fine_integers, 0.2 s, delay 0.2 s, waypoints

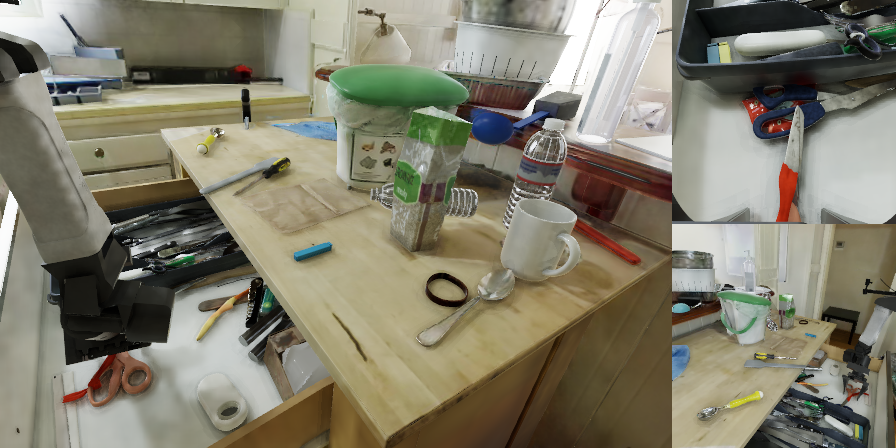R 285 -91 -182, 26 67 -70, 92 -39 -2, 60. Camera 179 -634 319, 67 57 -48, 68 -73 6
28501,-9128,-18169,-21255,-13946,-8767,6041

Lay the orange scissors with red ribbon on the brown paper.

28806,-9051,-18014,-21100,-14117,-8882,6080
